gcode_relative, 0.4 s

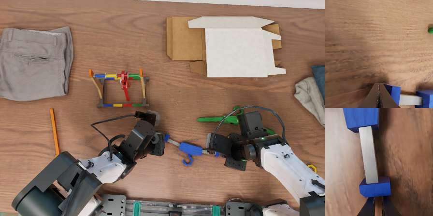R 184 -147 17, 4 31 -95, 98 -19 -2, 9. L 230 52 16, 45 -51 -74, -17 -86 49, 0. Camera 48 39 921, 29 2 -96, 6 -100 0

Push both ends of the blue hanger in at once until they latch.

T1 G91 G1 X4.2 Y16.8 Z-0.1 A-0.3 B-0.2 C0.0 S9.6
T2 G91 G1 X-3.2 Y-17.4 Z0.5 A0.2 B-0.3 C-0.1 S0.0
